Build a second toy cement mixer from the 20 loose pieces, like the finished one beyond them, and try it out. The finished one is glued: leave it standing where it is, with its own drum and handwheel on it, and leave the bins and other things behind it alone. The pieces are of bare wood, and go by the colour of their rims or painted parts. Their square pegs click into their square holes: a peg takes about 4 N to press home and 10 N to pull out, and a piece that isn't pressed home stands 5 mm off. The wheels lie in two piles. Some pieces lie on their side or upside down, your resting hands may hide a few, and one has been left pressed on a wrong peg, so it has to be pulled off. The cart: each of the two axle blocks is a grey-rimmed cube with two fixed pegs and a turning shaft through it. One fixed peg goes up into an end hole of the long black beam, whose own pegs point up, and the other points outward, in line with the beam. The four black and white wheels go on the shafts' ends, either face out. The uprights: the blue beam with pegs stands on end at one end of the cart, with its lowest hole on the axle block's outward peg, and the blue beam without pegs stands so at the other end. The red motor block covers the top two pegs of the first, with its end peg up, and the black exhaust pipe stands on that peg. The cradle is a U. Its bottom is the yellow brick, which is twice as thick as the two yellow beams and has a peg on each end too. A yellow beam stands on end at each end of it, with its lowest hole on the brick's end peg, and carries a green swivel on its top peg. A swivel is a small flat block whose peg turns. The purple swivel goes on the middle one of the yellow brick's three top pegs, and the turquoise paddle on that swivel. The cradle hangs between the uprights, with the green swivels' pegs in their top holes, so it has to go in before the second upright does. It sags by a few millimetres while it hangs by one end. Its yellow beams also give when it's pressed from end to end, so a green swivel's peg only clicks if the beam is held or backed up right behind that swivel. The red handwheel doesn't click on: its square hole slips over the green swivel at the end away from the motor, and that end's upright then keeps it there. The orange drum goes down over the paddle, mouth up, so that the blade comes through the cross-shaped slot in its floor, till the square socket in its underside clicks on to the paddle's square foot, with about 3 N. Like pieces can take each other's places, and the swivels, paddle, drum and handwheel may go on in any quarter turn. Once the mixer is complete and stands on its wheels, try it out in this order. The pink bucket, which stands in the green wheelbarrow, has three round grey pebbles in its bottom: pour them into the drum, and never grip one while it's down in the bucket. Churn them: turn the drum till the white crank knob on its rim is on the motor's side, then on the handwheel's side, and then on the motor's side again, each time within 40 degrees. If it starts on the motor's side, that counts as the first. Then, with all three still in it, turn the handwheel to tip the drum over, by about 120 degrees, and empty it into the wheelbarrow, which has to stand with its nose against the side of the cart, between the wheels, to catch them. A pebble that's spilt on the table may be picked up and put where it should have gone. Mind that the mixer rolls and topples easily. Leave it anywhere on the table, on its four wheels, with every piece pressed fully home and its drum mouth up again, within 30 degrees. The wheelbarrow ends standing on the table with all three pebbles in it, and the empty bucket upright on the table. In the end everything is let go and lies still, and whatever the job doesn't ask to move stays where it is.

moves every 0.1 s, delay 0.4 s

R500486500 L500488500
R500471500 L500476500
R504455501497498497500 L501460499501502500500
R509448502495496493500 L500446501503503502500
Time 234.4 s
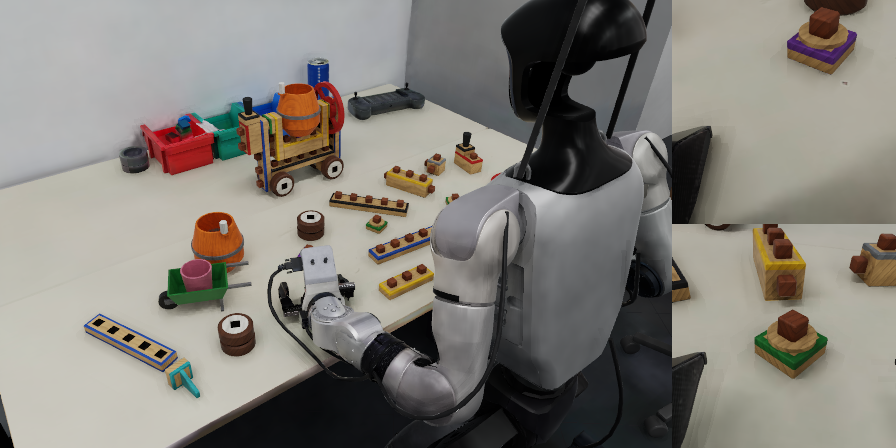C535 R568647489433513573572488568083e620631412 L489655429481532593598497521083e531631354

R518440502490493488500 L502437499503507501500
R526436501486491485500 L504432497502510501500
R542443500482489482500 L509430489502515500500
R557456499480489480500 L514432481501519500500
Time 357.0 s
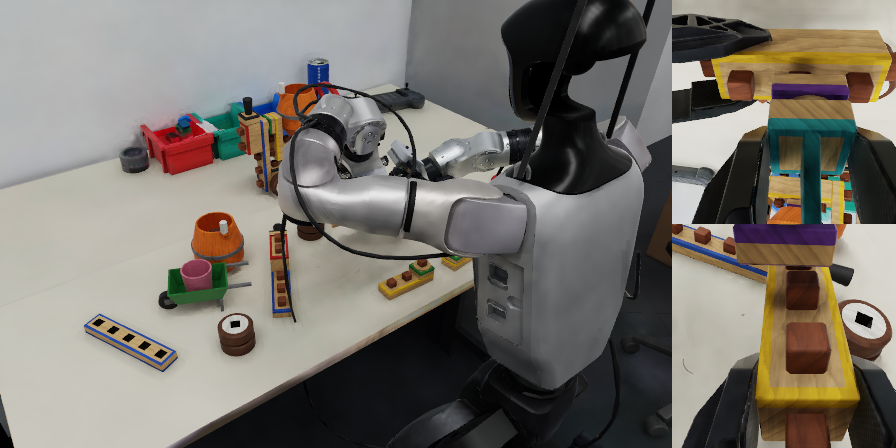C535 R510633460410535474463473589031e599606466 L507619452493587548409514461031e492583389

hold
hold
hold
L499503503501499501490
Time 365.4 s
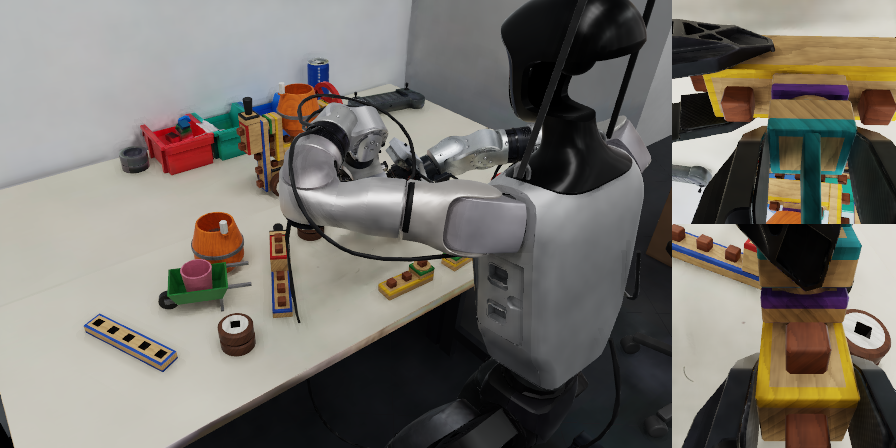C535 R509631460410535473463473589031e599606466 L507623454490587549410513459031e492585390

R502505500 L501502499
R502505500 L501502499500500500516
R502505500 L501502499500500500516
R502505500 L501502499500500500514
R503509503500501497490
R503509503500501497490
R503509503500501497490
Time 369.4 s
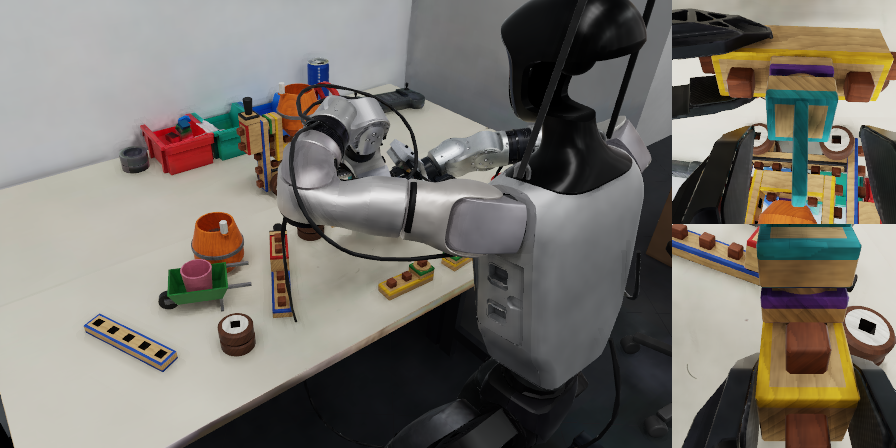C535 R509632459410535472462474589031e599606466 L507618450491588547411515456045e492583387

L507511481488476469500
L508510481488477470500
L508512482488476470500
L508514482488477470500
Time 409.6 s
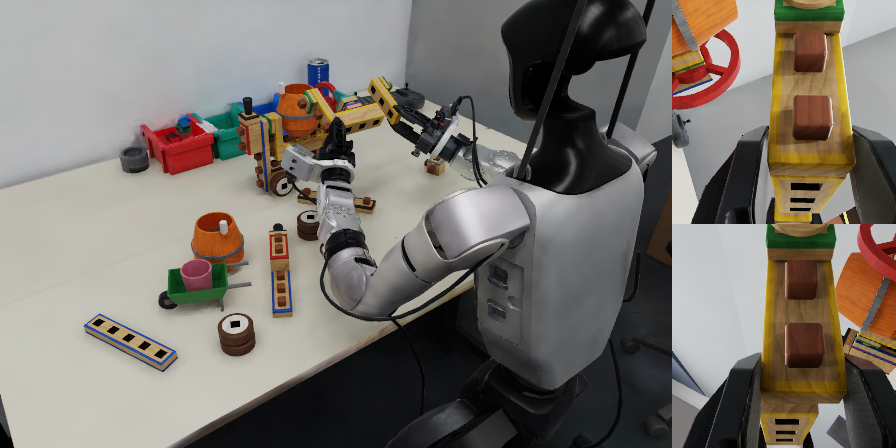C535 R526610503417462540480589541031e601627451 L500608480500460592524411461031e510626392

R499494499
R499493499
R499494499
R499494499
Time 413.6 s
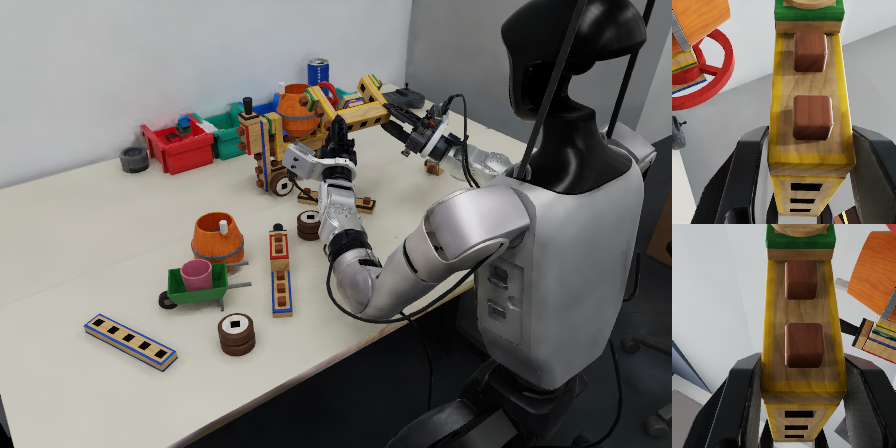C535 R520608499417461539477589541031e594630447 L500607480500459591524412460031e512628393

R496500493500497500490 L510502502499504500490
R496500493500497500490 L510502502499504500490
R495500493500497500490 L509502502499504500490
R495501493500497500490 L510502502499504500490
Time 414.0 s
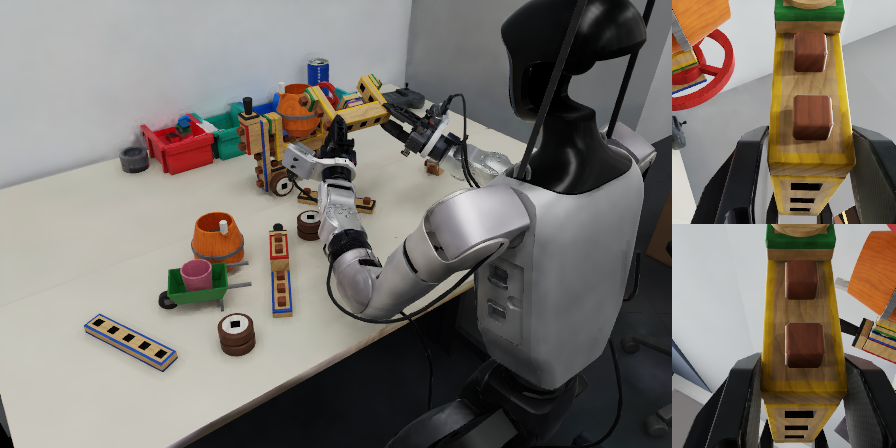C535 R520608499417461539477589541031e593630447 L500607480500459591524411460031e512628393

R496501493500497500490 L508501501499503500490
R496500493500497500490 L508501501
R500501498500499500490 L501502500499501500490
R504502503499501500490 L494503498499499500490
R503503502 L496503499
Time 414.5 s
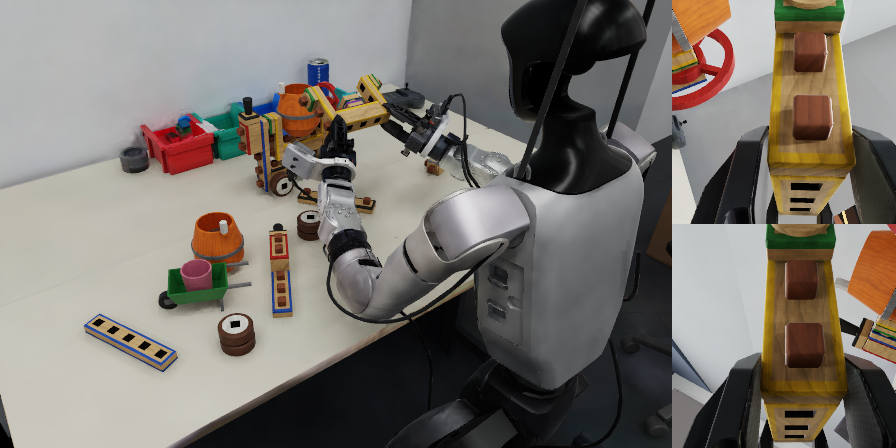C535 R520608499417461539477588541031e594630447 L500607480500459591524411460031e512628393

R502502501 L497503499e504502501
R501501501 L497502499e504503501
L496502499
L497502499
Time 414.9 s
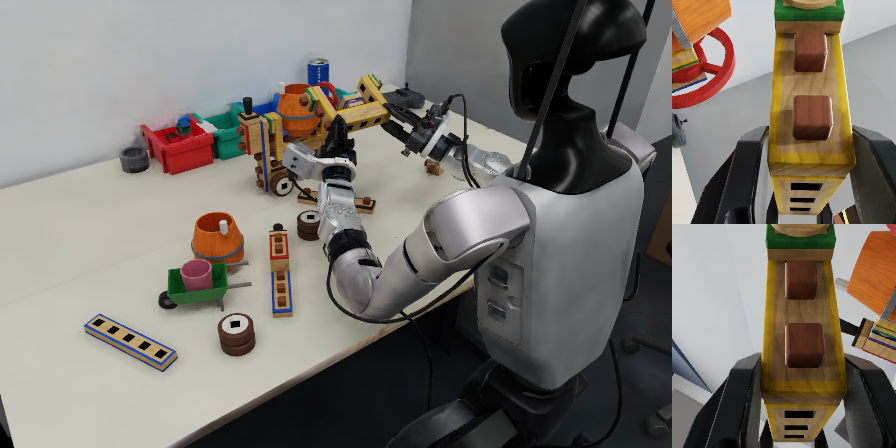C535 R521608499417461539477589540031e594630447 L500607480501460592524411461031e513628393

L497502499
R501502501 L497502499
L497502499
L497502499
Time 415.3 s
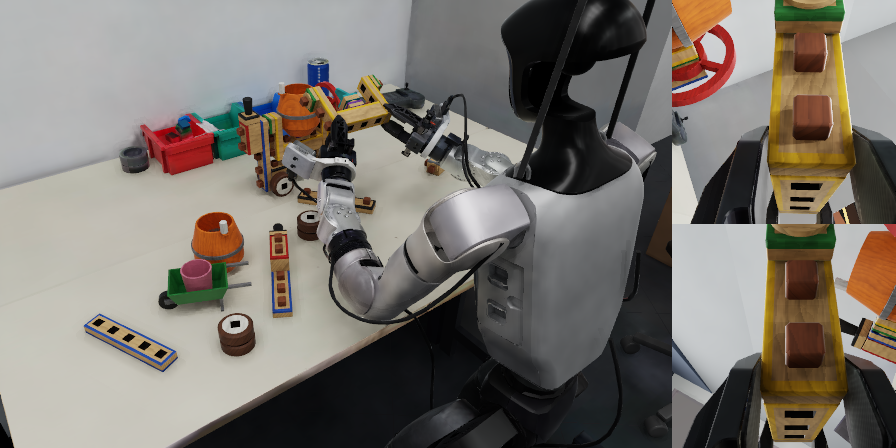C535 R521608499417461539477589540031e594630447 L500607480501460592524411461031e513628393

L498502499
L498502499
L498501500
L498501500
L498501500
L498501500
L498501500
L498500500
L498500499
L498500499
L498500500
L498500500
L498500499
L498500499
L498500499
L498500500
L498500500
L498500499
L498500499
L498500499
L498500500
L498500500
L498500499
L498500499
L498500500
L498500500
L498500500
L498500500
L498500500
L498500500
L498500499
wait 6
R500500500500500500515
R500500500500500500515
R500500500500500500513
R498502497 L503498501
R498501497 L504498501
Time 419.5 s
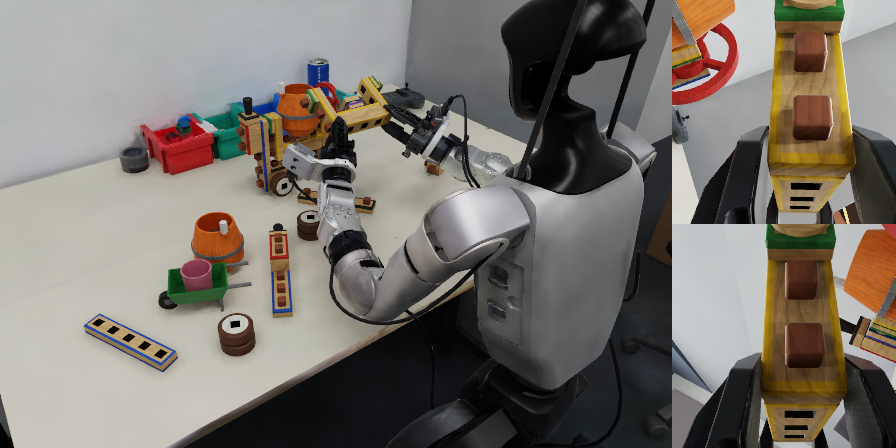C535 R521608499416461539478589540032e594630447 L500607480501460592524411461031e513628393

R498501498 L504498501
R498501498 L503498501
R498501498 L503498501
R498501498 L503498501
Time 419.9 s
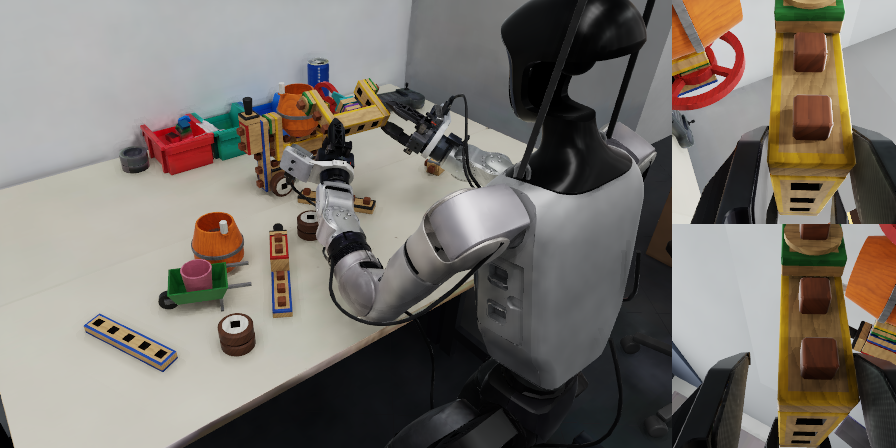C535 R521608500417461540477589540044e594630447 L499608479499461592524411463031e513628393

R499501498 L503498501
R498501498 L503498501
R498501498 L503498501
R499502499 L503498501
R498502499 L502498501
R498502498 L502498501
R499502499 L502498501
R499501499 L502499501
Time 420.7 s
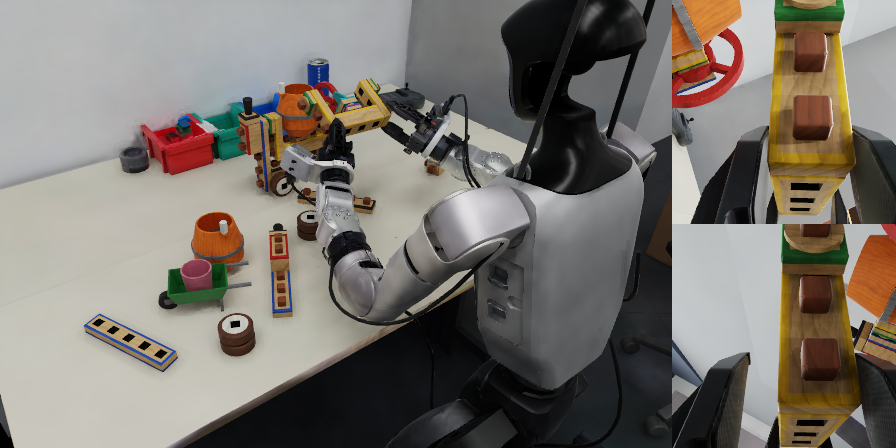C535 R521608500417460539477589540045e594630447 L499608479500461592524411462031e513628393

R498502499 L502499501
R499502499
R499502499
R499501499
R499502499
R499502499
R498502499
R499502499
R499502499
R498501498
R498501499
R499501499
R499502499
R499502498
R499501499
R509506494
R519512490
R532512485505493496500 L502500497501502501490
R538507482510486493500 L504501495501504502490
R541503480515477488500 L511504488501509505490e501503492
R540501479517472486500e532471524 L516508482501512508490e499504488
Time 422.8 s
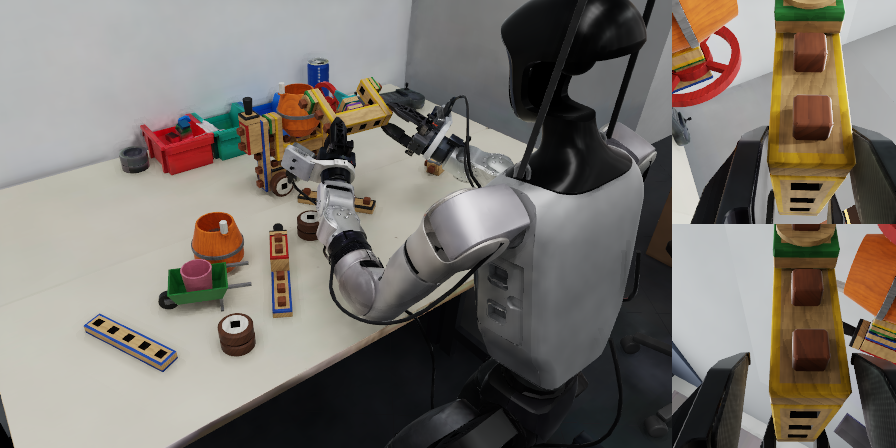C535 R523610499417461540478589540045e596630447 L500608480500461592524411462031e513628393

R541502482517470484500e525463528 L522509474501517511490
R542505484517471483500 L526508470502521513490
R541507487515475483500 L527509469502522512490
R536509487513477485500 L529510471502522511490
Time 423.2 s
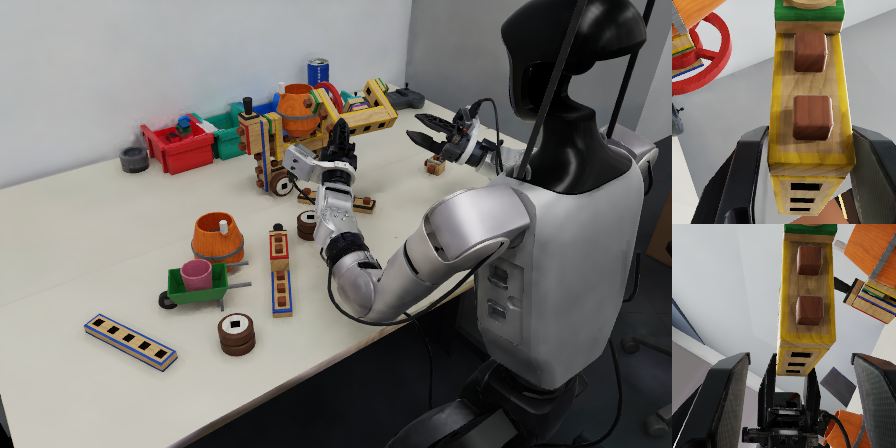C535 R538611493406468513478583551045e610624450 L503609477510460591525413458031e512628391

R515508488508485489500 L524509474502518509490
R497507490504492493500 L519508478501515508490
R492505494500498497500 L511506486500509505490
R495503499 L504504493500504502490
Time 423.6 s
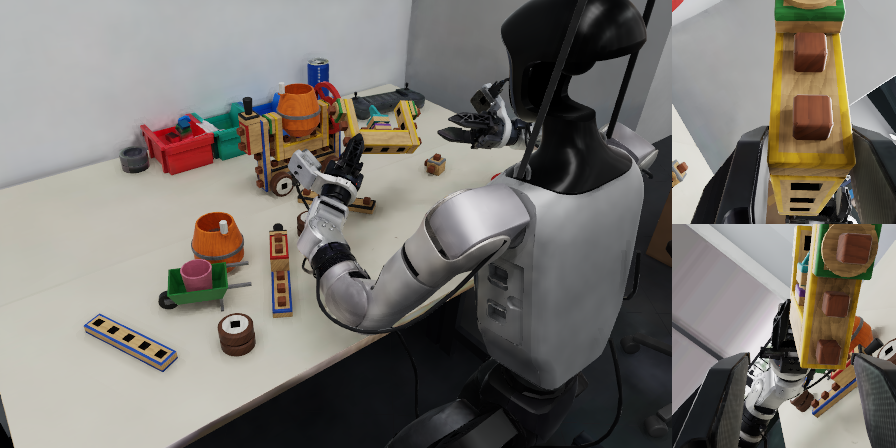C535 R549609488404483480474575560045e616613458 L510611468534460585527417450031e509627386

R500502502 L499501497
R500501503 L497501498
R501500503 L497501499
R501501503 L496501499
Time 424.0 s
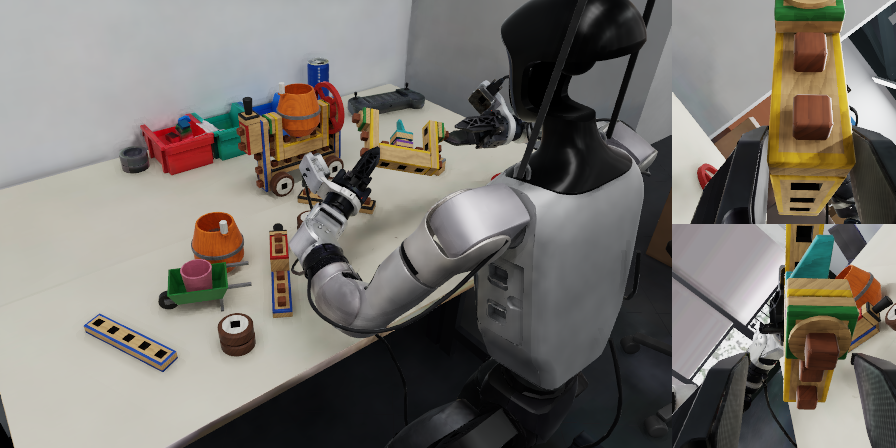C535 R549611484406491468472574561045e616609460 L516613462551463577525421445031e506625383

R501501503 L496501499
R501501503 L496501499
R501500503 L496501499
R501500504 L496501499
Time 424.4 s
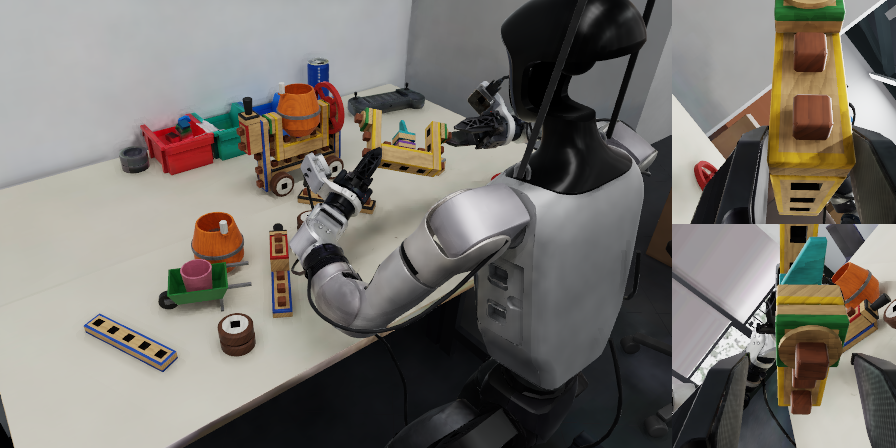C535 R549611484406492467473574562045e616609460 L516613462552462576525421444031e506625383

R501500503 L497501499
R501500503 L497501500
R501500503 L498500500
R501500503 L498500500
R501500503
R501500503
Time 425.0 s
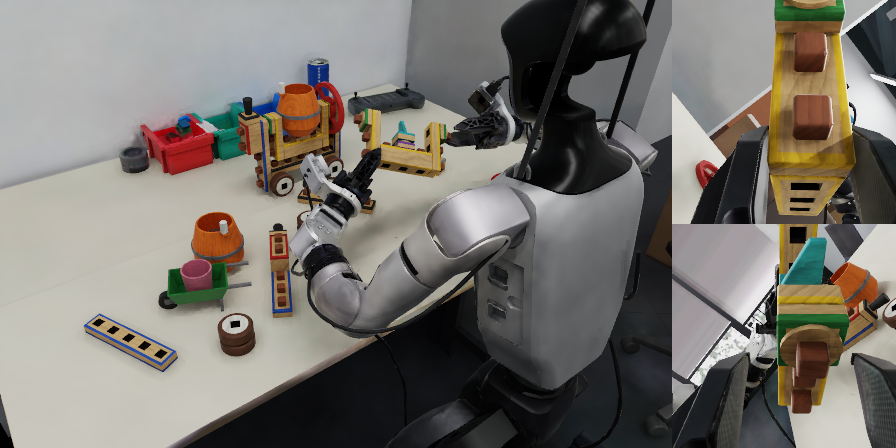C535 R549611484406492468473574561045e616609460 L516613462552462577525421444031e506625383

R501500503 L498499500
R501500502
hold
hold
hold
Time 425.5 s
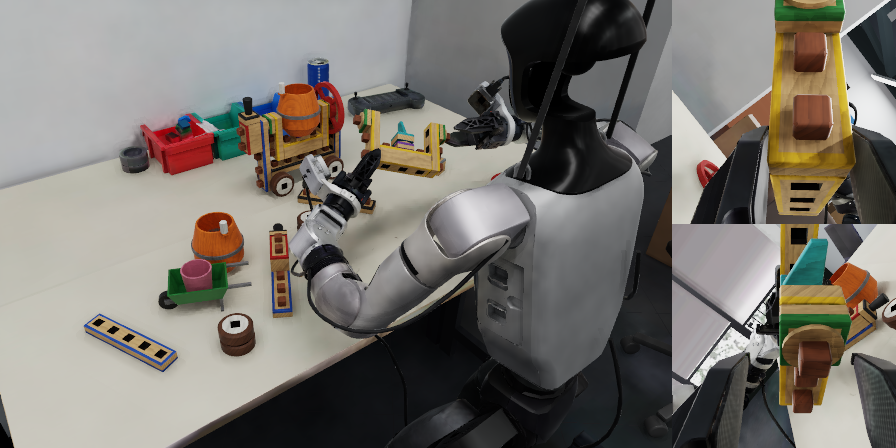C535 R549611484405492468473574561045e616609460 L516613462552463577525421444031e506625383

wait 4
R489501497499499499500
R478502494
R474501491498498499500
R477502491
R482500492
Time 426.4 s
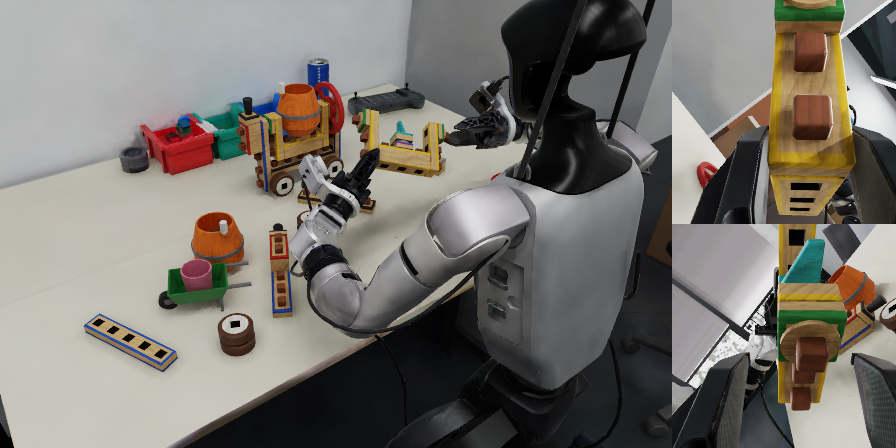C535 R548611484405492469474575561045e615610460 L515613462551462577525421445031e506625383

R483499492
R489499494
R494498496
R498498498
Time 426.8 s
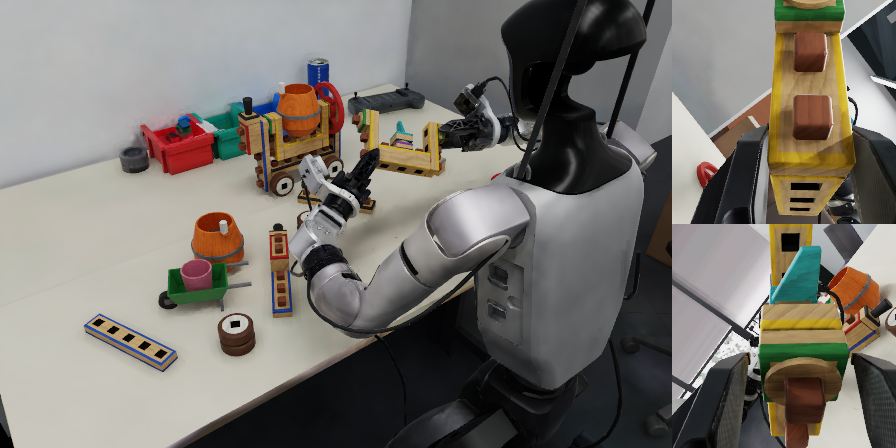C535 R540612482405492469474576560045e612612461 L515613462551462577525421445031e506625383

R499498498
R499498499
R499498499
R499498499
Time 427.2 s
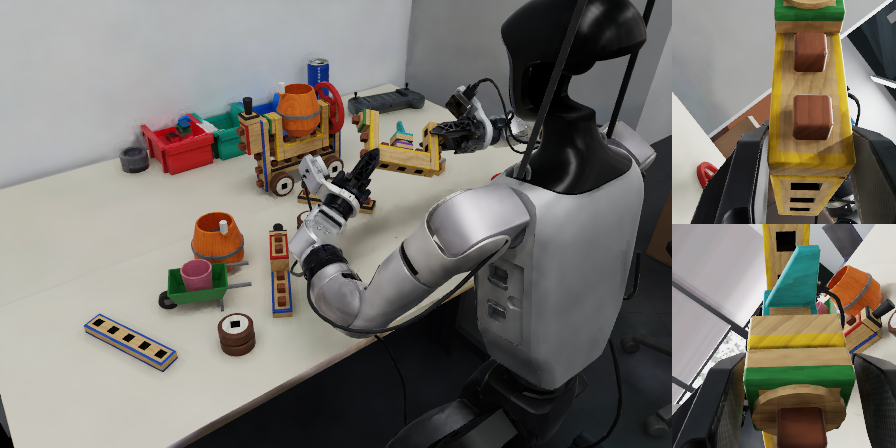C535 R538612481405493469475576559045e610612461 L515613462551462577525421444031e506625383

R499498499
R499498499
R499498499
R499498499
R499498499
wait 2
R500500499500500500460
R500500499500500500460
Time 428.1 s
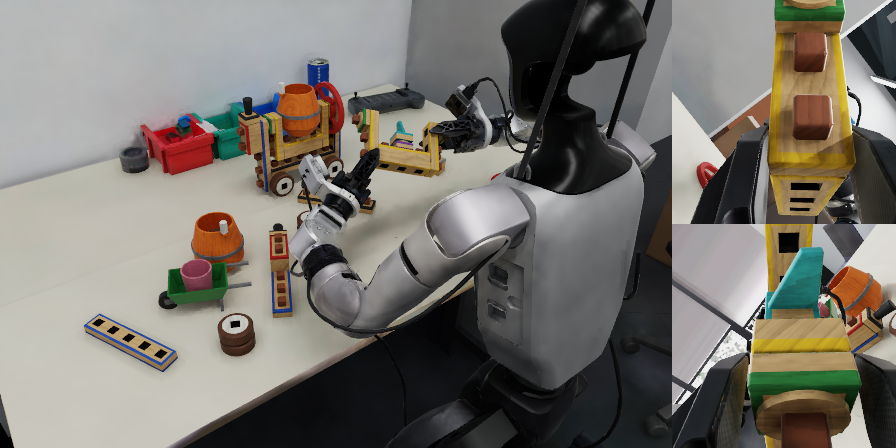C535 R538612481405493468474576560045e610612461 L515613462551462577525421444031e506625383

R500500499500500500469
R500500499500500500469
R500500499500500500469
hold
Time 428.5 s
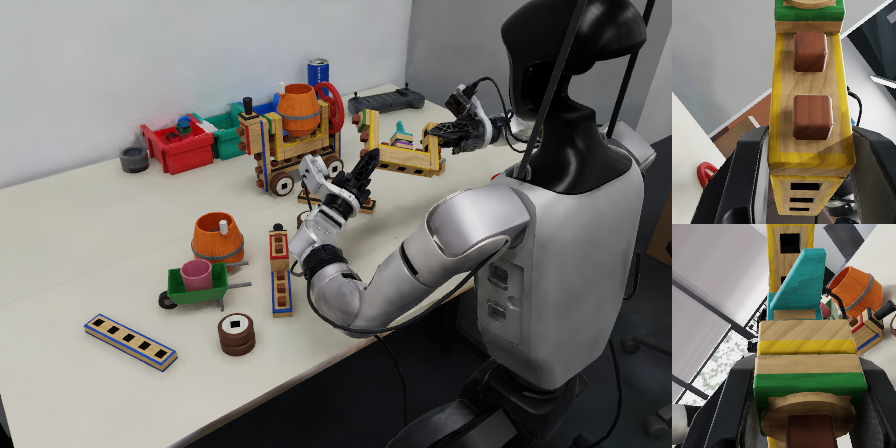C535 R538611481405493468474576560032e610612461 L515613462551462577525421445031e506625383

hold
hold
hold
hold
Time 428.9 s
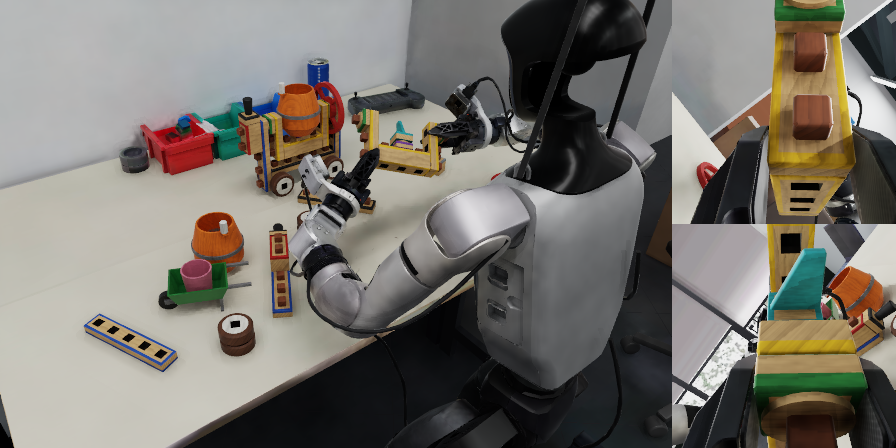C535 R538611481405493468474576560031e610612461 L515613462551462577525421444031e506625383

L501500500500500500515
L501500500500500500515
L500500500500500500513
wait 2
L500502500
L500502500
L500502500
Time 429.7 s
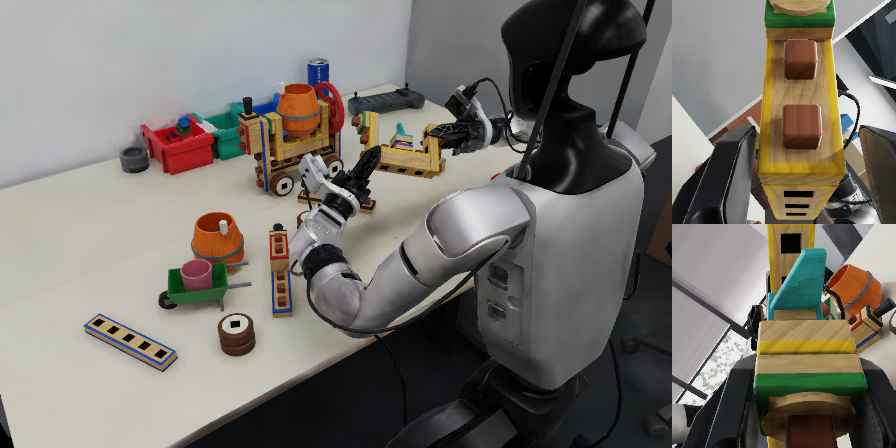C535 R538612481405494468475576559031e610613461 L515612462552462577525421444044e506625383

L500502500
L500502500
L500502500
L500502500
L500502500
L500502500
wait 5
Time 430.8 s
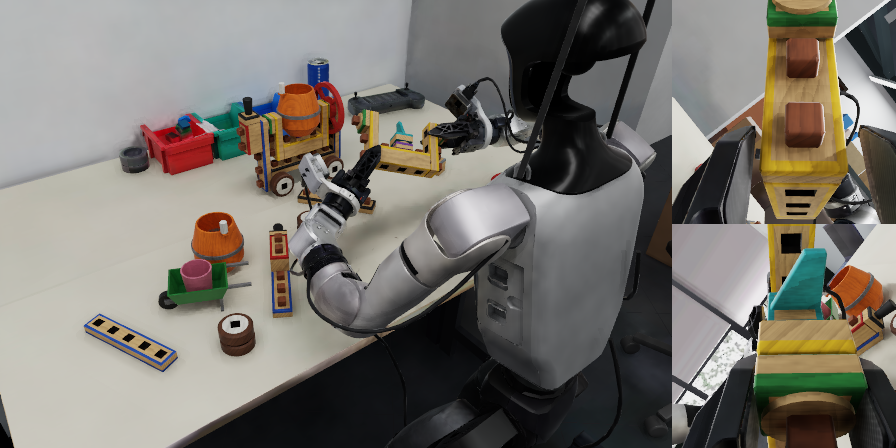C535 R538612481405493468474576560031e610613461 L515613462551462577525421444044e506625382

L495505491
L489510482
R500502501501502499490 L486511477
R501503502503503498490 L487508479
R503508505508510495490 L491504488
R506510509513516492490 L495502495
R509513512519523489490 L498500499
R509511515522526488490
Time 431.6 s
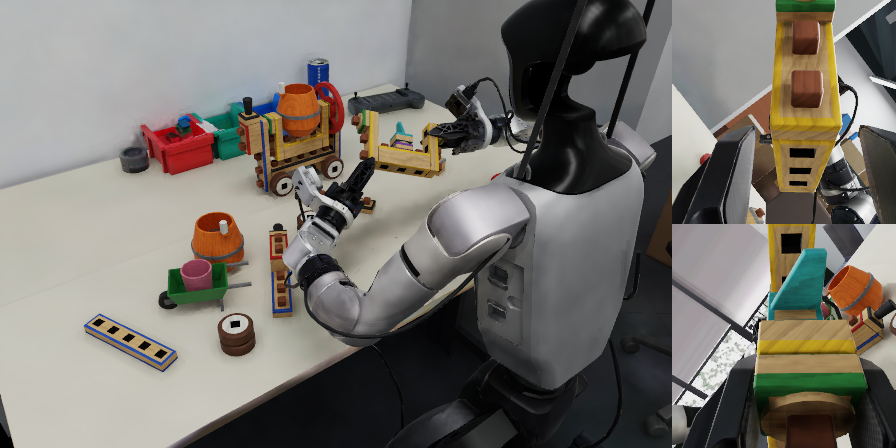C535 R538612481405494469475576560031e611613460 L512616456551462577525421444044e506625379

R510511516524527487490
R510510517524528487490
R510511517524528486490
R511513517525529486490
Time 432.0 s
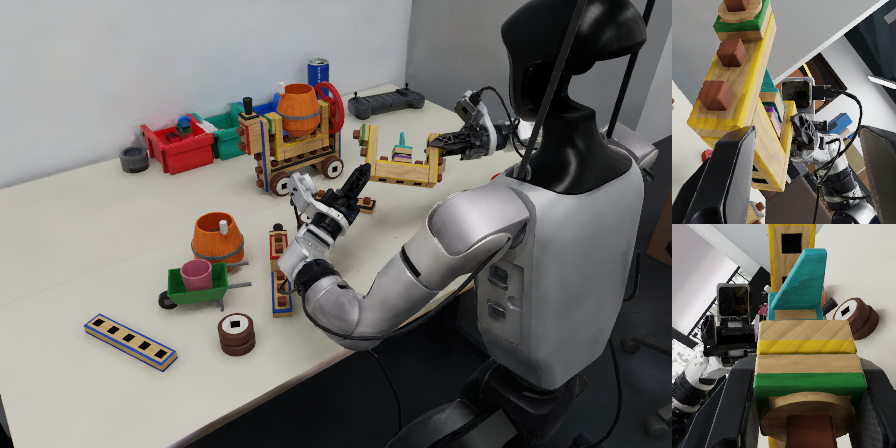C535 R541618483401509487497568573031e616616456 L511617454551462577524421444044e506625377

R513514519525529485490
R514515519525529485490
R513515517524528485490
R513517515523528485490
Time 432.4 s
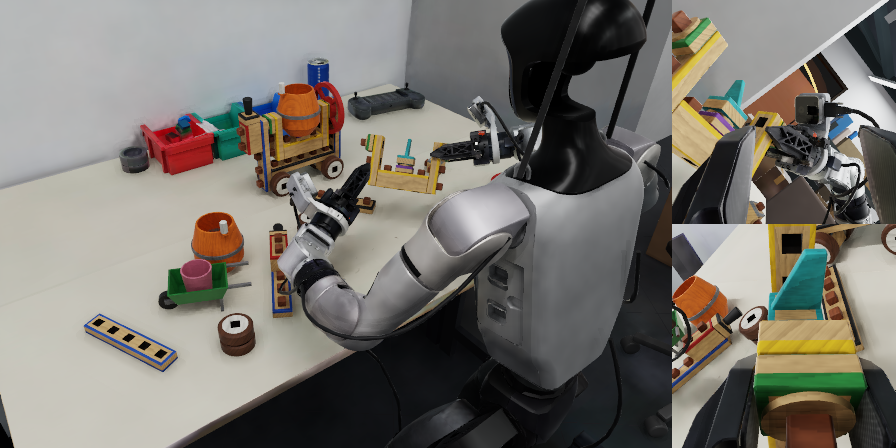C535 R545624488407526526535542584031e622621446 L510617454551462577525421444044e505625377

R512514513521524486490
R511511511518521488490
R509506506512513492490
R506503502506507496490
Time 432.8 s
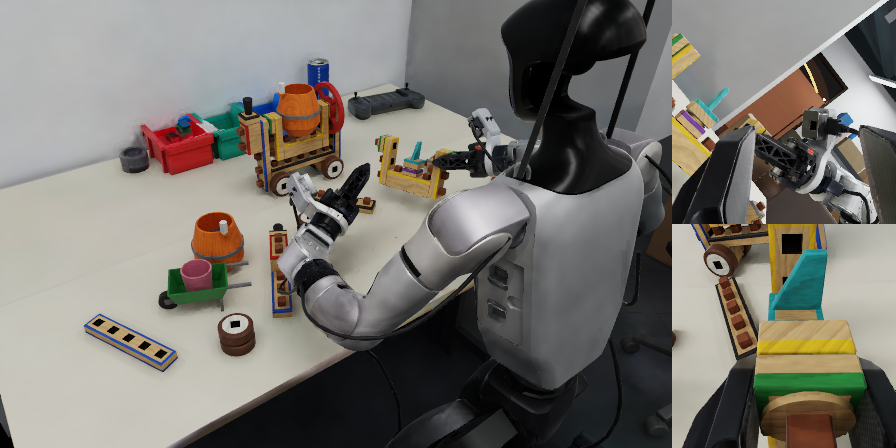C535 R549628492423529557563516576031e622625440 L510617454551462577525421444044e505625377

R504500500503503498490
R503499500
R503499500
R503499500
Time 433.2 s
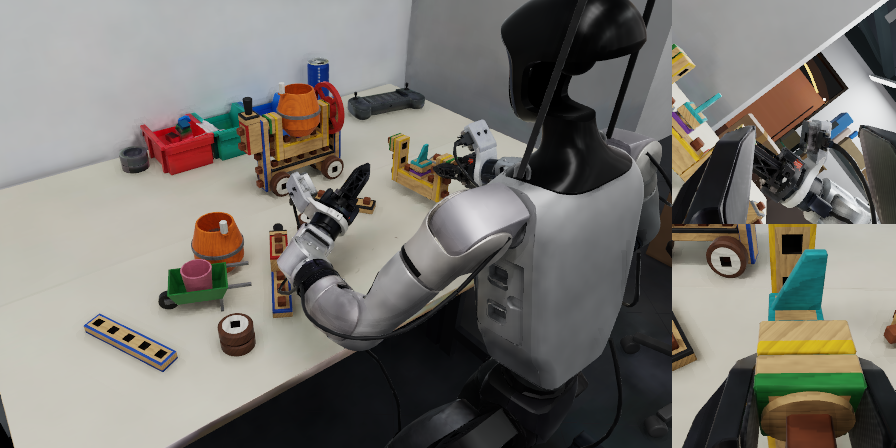C535 R552631494439525575577497564031e619629437 L510617454551462577525421444044e505625377

R503499500
R503499500
R503499500
R502500500
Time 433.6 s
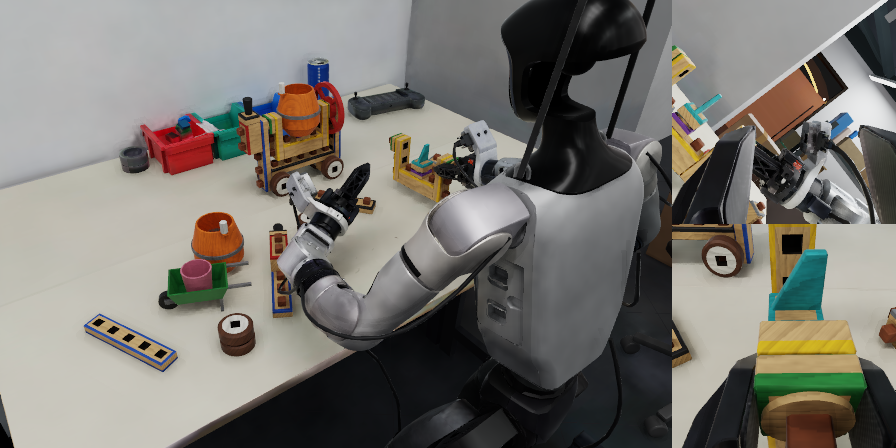C535 R552631495440525576578496563031e619629437 L510617454551462577525421444044e505625377

hold
hold
hold
R501507500
R501514500501499500490
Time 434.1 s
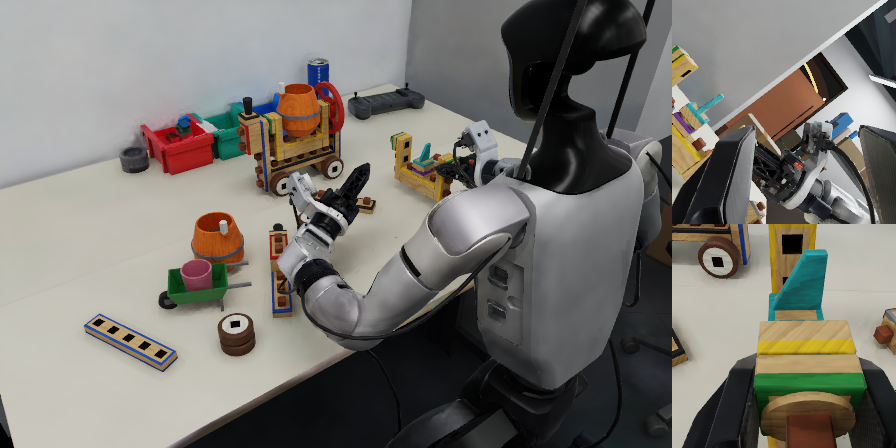C535 R553630495441525577578494562031e620629437 L510617454551462577525421444044e505625377

R501517500
R499516500
R499511500
R499510500
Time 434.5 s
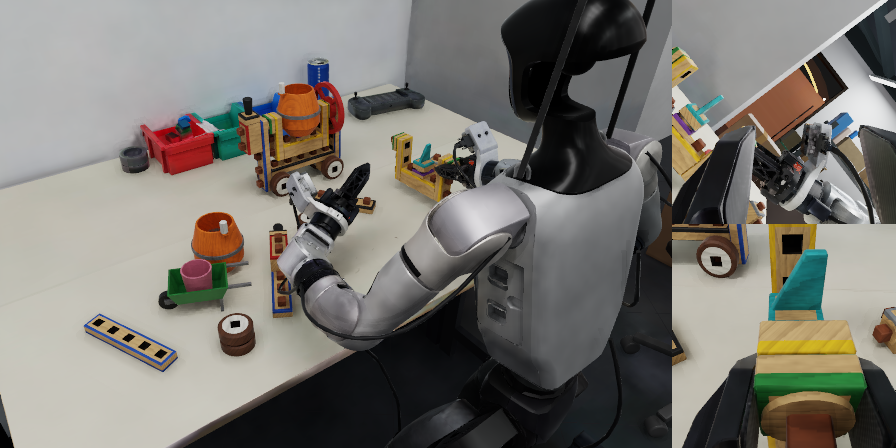C535 R553632495442524578579494561031e620629436 L510617454552462577525421444044e505625377

R499506500
R499504499
R500504499
R500504499
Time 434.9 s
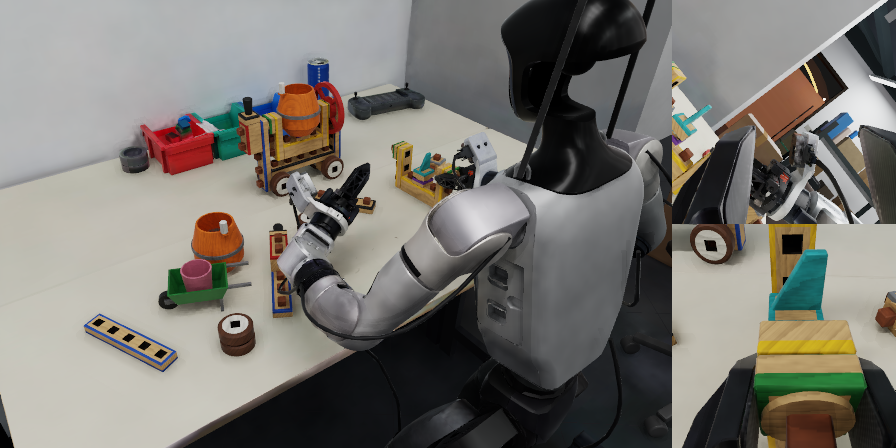C535 R553637495441524577579493562031e620629434 L510617454551462577525421444044e505625377

R500503499
R500504499
R500504499
R500504499
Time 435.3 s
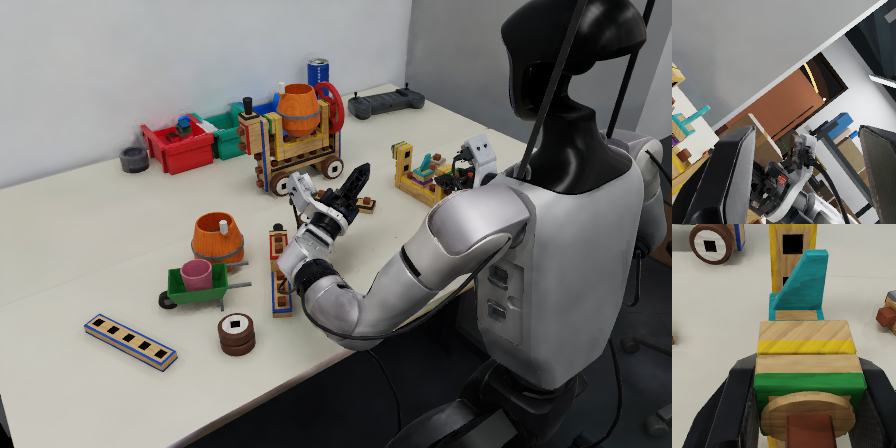C535 R553637495441523578579494561031e620630434 L510617454552462577525421444044e505625377

R500504499
R500504499
R500503499
R500503499
R500503499
R500503499
R500503499
R500503499
R500503499
R500503499
R500503499
R500502499
R500502499
R500502499
R500502499
R500502499
R500502499
R500502499499500499515
R500502499499500499515
R500502499499500499513
R500495501
R500495502
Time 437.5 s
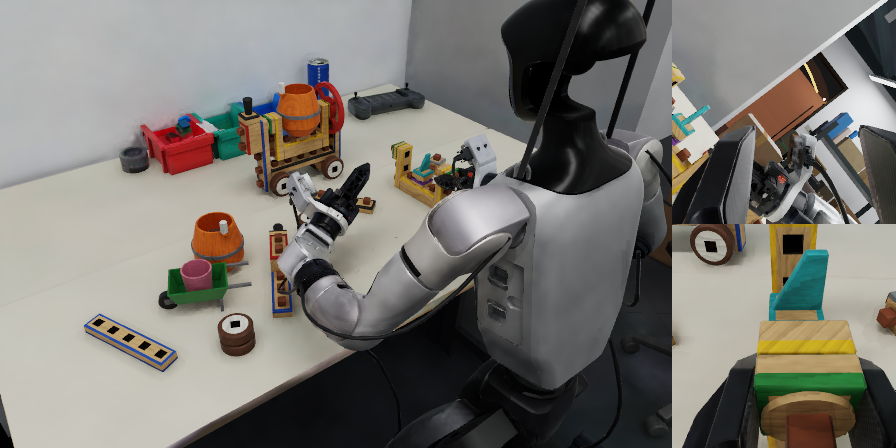C535 R553637495441523577578493562032e620630434 L510617454551462577525421444044e505625377

R500494502
R500494502
R500494502
R500494502
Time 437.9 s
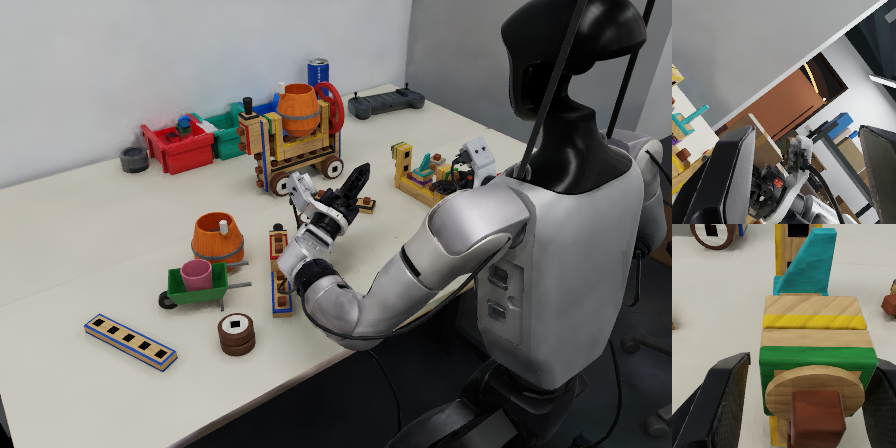C535 R553639494441526577578493562044e620630434 L510617454551462577525421444044e505625377

R500494502
R500494502
R500494502
R500495502
R500495502
R500495502
R500495502
R500494502
R500495502
R500496501
R500497501
R500497501
R500497501
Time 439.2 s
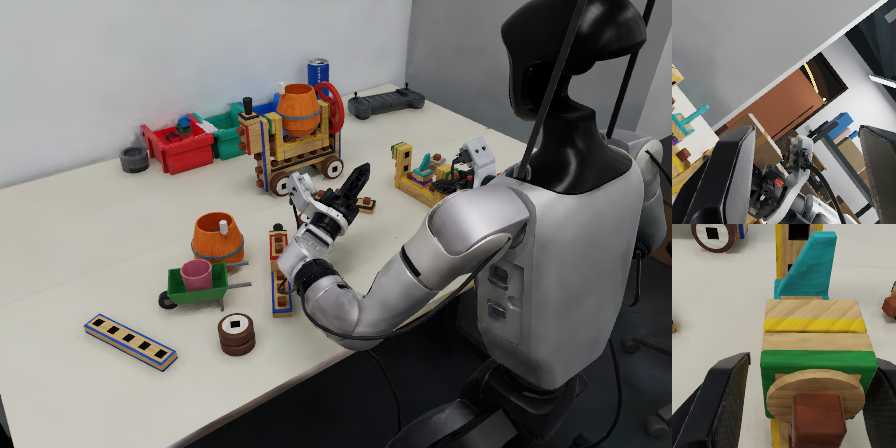C535 R553638494441525577578493562044e621629433 L510617454551462577525421444044e505625377

R501497501
R501497501
R500497501
R501498501
R501498501
R500498501
R501498501
R501498501
R500498501
R501498501
R507494493
R513490485
R520478481
R522467483501500500500
R516456506498499498500
R509451528495498496500
R507467550492497493500
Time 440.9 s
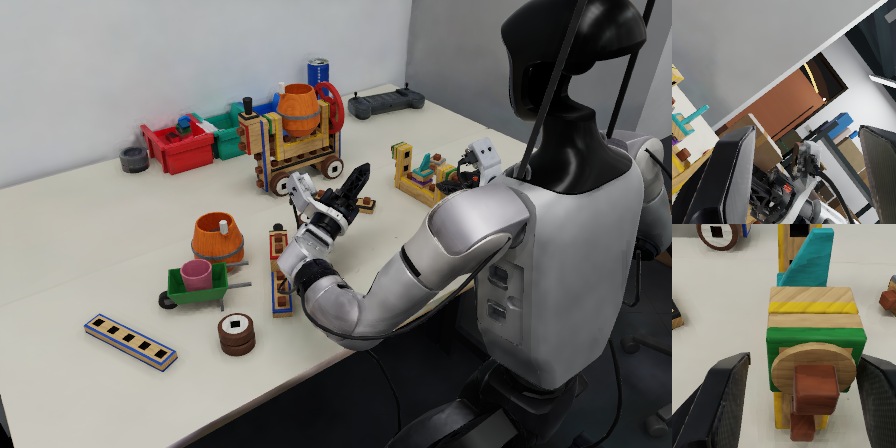C535 R557636490441526576578494563044e623628433 L510617454551462577525421444044e505625377

R511489559488497491500
R514515564487499491500
R513528563487499492500
R511547551490500493523
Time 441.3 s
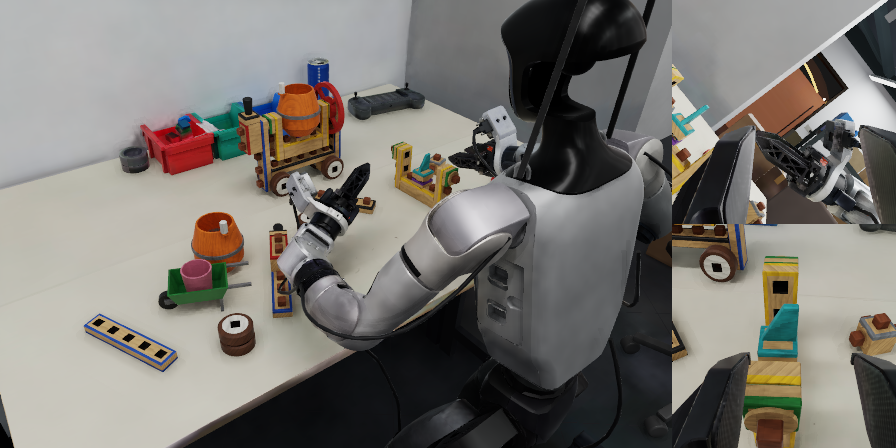C535 R559620497439529574575492566044e625622441 L510617454551462577525421444044e505625377

R511555541494500494523
R508552527497500496522
R506541521499500497511
R504521513501500498506
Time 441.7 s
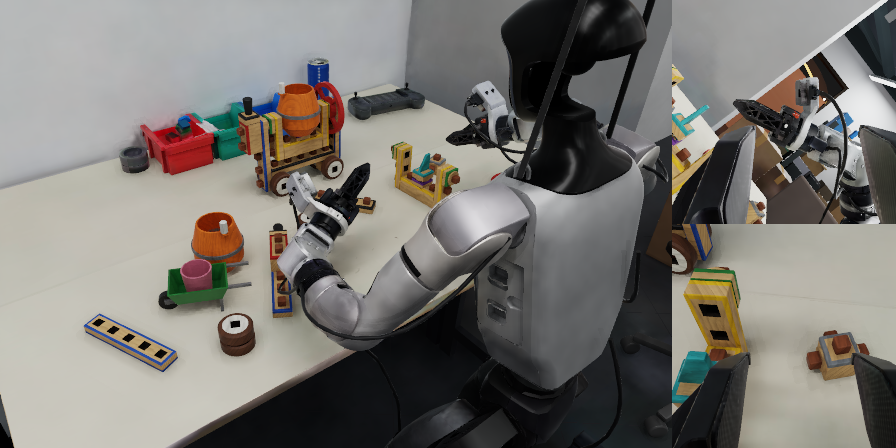C535 R561625515439543567572494569049e621615453 L510617454551462577525421444044e505625377

R503507509
R502497505
R501494505
R501494504
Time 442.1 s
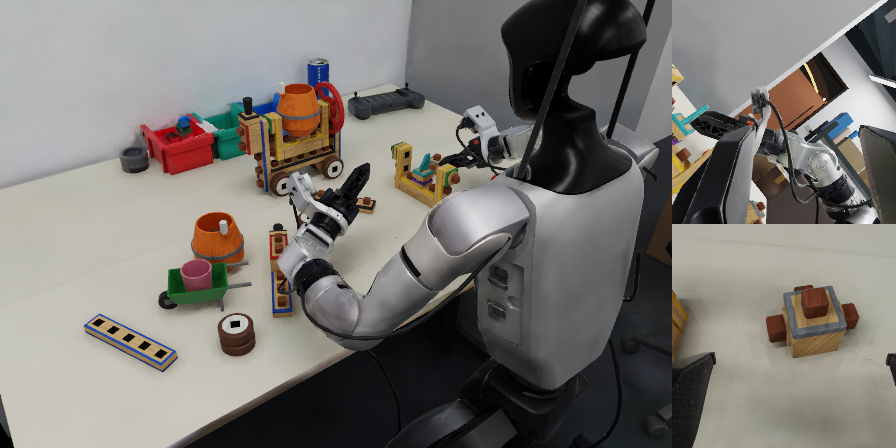C535 R563644524441550563571495570076e617616455 L510617454551462577525421444044e505625377

R501494504
R501494504
R501494504
R501494504
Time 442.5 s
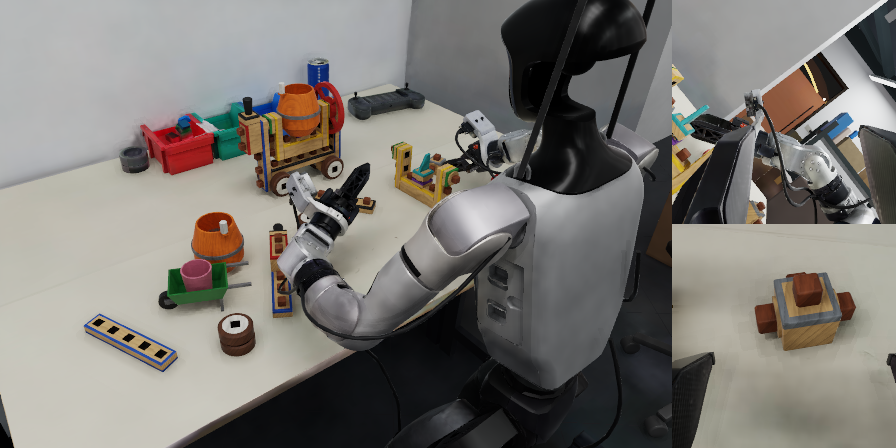C535 R563645524441550563571495570076e616617455 L510617454551462577525421444044e505625377

R501494504
R501494504
R501494504
R501494504
R501495504
R501496503
R501498502
R501499502
R501499502
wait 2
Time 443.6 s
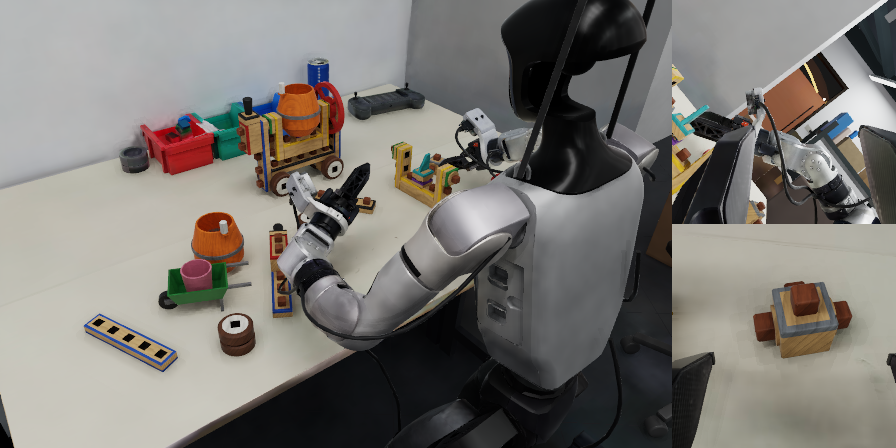C535 R563644525441549564571494570076e616616455 L510617454551462577525421444044e505625377

hold
R496505506
R492511511500501500500
R488518514
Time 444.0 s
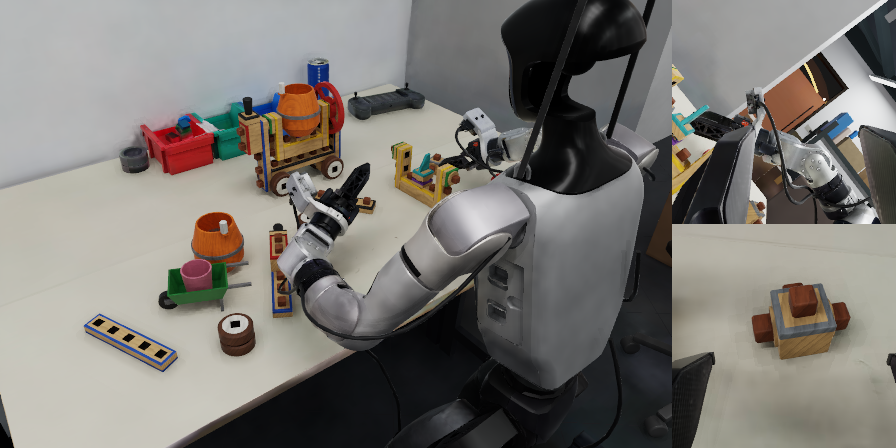C535 R563644525441549564571494570076e615616456 L510617454551462577525421444044e505625377

R488523513498501499500
R490521511
R492519509
R493517507
R492515507
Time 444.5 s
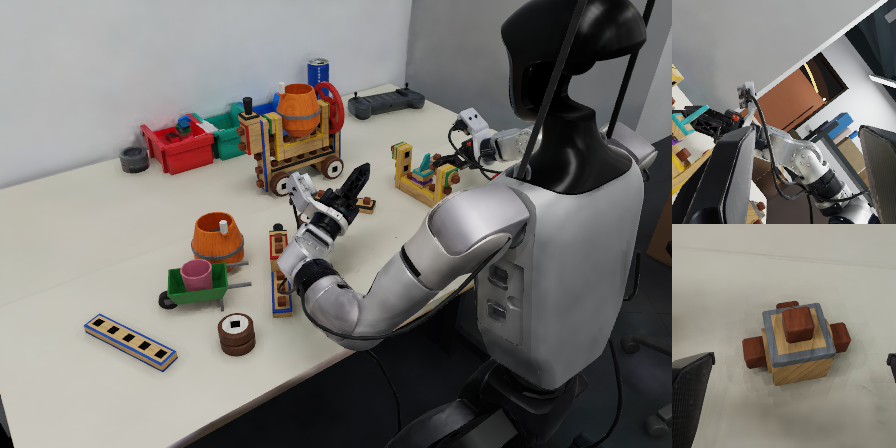C535 R559646530441548565572495569076e610617458 L510617454551462577525421444044e505625377

R494511503
R497508500
R497504497
R496503497
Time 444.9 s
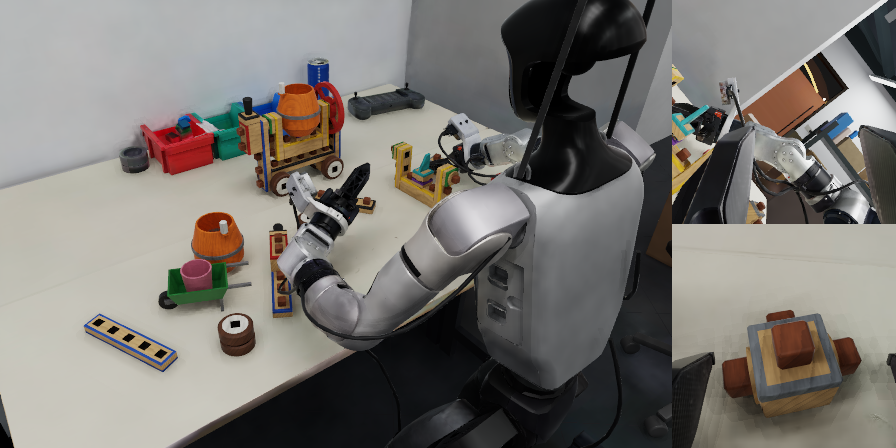C535 R557650533442548566573495568076e604617460 L510617454551462577525421444044e505625377

R495502497
R495502496
R495502496
R495502497
